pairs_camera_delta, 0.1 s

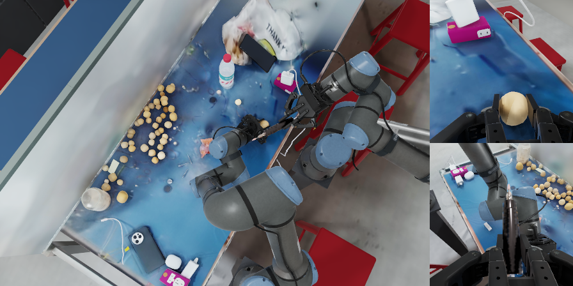R 232 -66 1133, -64 52 56, -47 -85 24, 24. L 212 -80 1461, 66 -33 67, 61 76 -22, 35. Camera 1413, -2 -26 -96

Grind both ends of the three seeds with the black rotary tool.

R: position x=+0 y=+0 z=+0 grip=-23 | L: position x=+0 y=-1 z=-4 grip=-35
